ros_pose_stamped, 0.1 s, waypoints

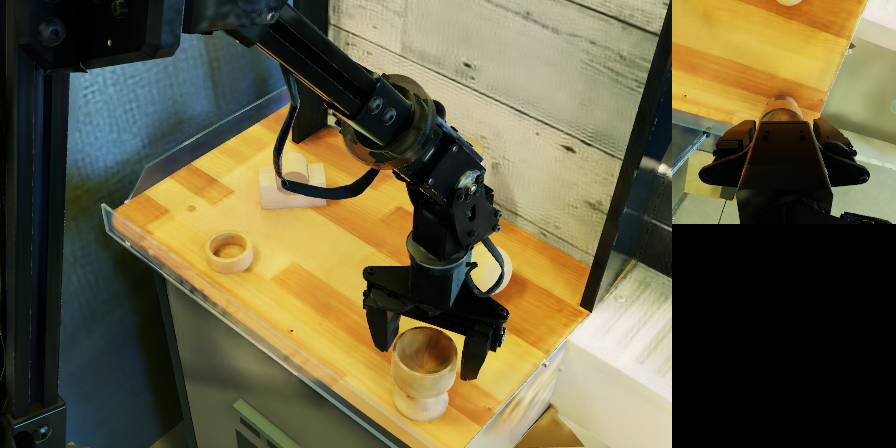R 279 -21 65, 4 0 -100, 32 -95 2, 56. Camera -54 -248 547, 53 51 -68, 69 -72 0
pose: {position: {x: 0.2786, y: -0.0206, z: 0.0651}, orientation: {x: 0.986, y: 0.164, z: 0.018, w: 0.005}}
gripper: {position: 0.0560}

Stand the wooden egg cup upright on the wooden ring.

pose: {position: {x: 0.2759, y: -0.0196, z: 0.0471}, orientation: {x: 0.986, y: 0.166, z: 0.007, w: -0.005}}
